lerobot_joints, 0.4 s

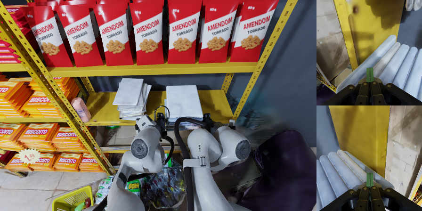R joints -25 -61 27 -166 71 148 41, 430 -297 38, 80 13 -58, -59 5 -80, 0. L joints 24 -39 -71 -139 -61 172 -78, 453 -98 40, 75 -34 -57, 59 -5 81, 0. Camera -62 -47 752, 66 -3 -75, -8 -100 -3
{"right_j1.pos": -25.4, "right_j2.pos": -61.4, "right_j3.pos": 27.5, "right_j4.pos": -166.0, "right_j5.pos": 71.3, "right_j6.pos": 148.5, "right_j7.pos": 41.3, "right_grip.pos": 0, "left_j1.pos": 23.6, "left_j2.pos": -38.7, "left_j3.pos": -70.7, "left_j4.pos": -138.9, "left_j5.pos": -61.2, "left_j6.pos": 171.6, "left_j7.pos": -77.7, "left_grip.pos": 0}

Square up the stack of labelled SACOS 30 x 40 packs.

{"right_j1.pos": -23.6, "right_j2.pos": -54.4, "right_j3.pos": 24.4, "right_j4.pos": -162.2, "right_j5.pos": 75.4, "right_j6.pos": 147.7, "right_j7.pos": 34.9, "right_grip.pos": 0, "left_j1.pos": 26.6, "left_j2.pos": -44.6, "left_j3.pos": -72.3, "left_j4.pos": -137.8, "left_j5.pos": -56.2, "left_j6.pos": 166.7, "left_j7.pos": -85.9, "left_grip.pos": 0}
